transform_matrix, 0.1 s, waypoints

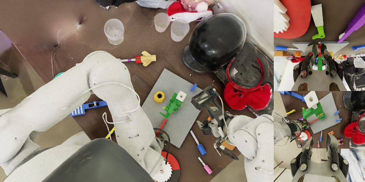R 417 -94 235, -6 43 -90, 97 -20 -16, 42. L 288 -22 29, 36 7 -93, -21 98 0, 7. Camera 203 -3 1264, 13 12 -98, 69 -72 0
right matrix: 0.248 0.967 -0.056 0.417 0.879 -0.200 0.433 -0.094 0.407 -0.157 -0.900 0.235; gripper: 0.042
left matrix: -0.909 -0.206 0.361 0.288 -0.192 0.978 0.075 -0.022 -0.369 -0.002 -0.929 0.029; gripper: 0.007

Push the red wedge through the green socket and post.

right matrix: 0.249 0.967 -0.055 0.417 0.879 -0.202 0.432 -0.094 0.407 -0.156 -0.900 0.235
left matrix: -0.864 -0.225 0.450 0.289 -0.199 0.974 0.104 -0.022 -0.462 0.001 -0.887 0.034; gripper: 0.000
